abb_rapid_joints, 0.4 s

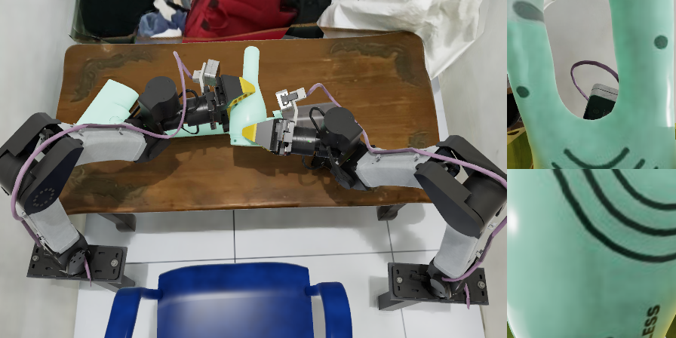R joints 48 107 49 58 -37 67, 246 27 196, 8 100 0, 39 -3 -92, 84. L joints -38 102 47 53 36 -86, 314 33 210, 29 -96 -2, -5 -4 100, 90. Camera -167 -9 1015, 38 3 -92, 6 -100 0
T_ROB_R: MoveAbsJ [48.4,107.1,48.6,58.2,-36.8,66.6], vmax, fine, tool0;
T_ROB_R: g_MoveTo 83.8;
T_ROB_L: MoveAbsJ [-37.9,101.5,47.4,52.9,35.5,-85.7], vmax, fine, tool0;
T_ROB_L: g_MoveTo 89.6;

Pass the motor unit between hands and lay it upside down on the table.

T_ROB_R: MoveAbsJ [48.3,106.9,48.6,58.2,-36.9,66.6], vmax, fine, tool0;
T_ROB_R: g_MoveTo 42.7;
T_ROB_L: MoveAbsJ [-38.1,101.7,47.2,53.4,35.3,-85.3], vmax, fine, tool0;
T_ROB_L: g_MoveTo 94.4;
